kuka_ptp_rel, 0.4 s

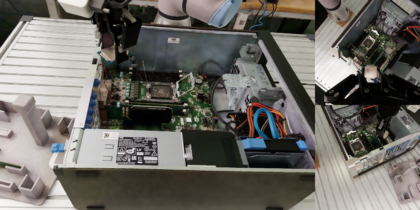R joints 51 -97 111 -103 -89 13, 422 -160 219, -1 1 -100, 78 62 0, 44. Camera 810 -105 492, -67 7 -73, 2 100 8

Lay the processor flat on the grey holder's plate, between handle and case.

PTP_REL {A1 -0.35, A2 3.33, A3 -3.28, A4 0.65, A5 -0.02, A6 -4.53}
GRIP(33.6)
